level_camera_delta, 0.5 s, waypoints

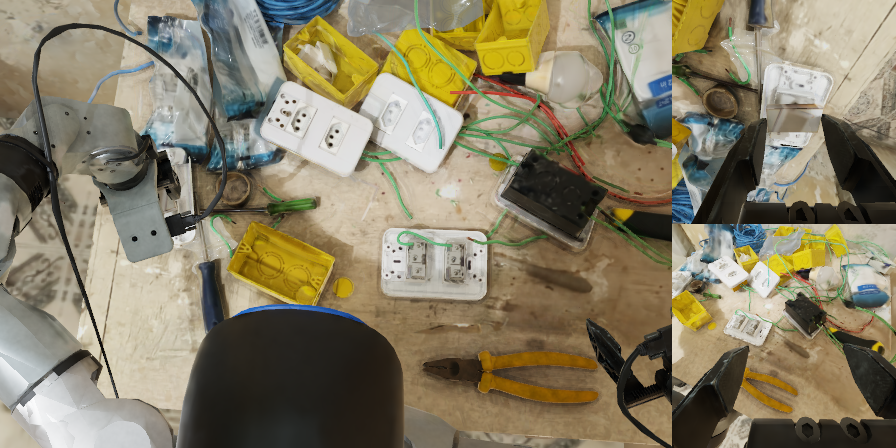R 274 680 129, -27 57 77, 95 2 32, 82. L -208 811 281, 2 100 1, -95 2 -30, 44. Camera 883, 0 95 30, 100 0 0

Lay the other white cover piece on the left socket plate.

R500500500 L496504496498502503486
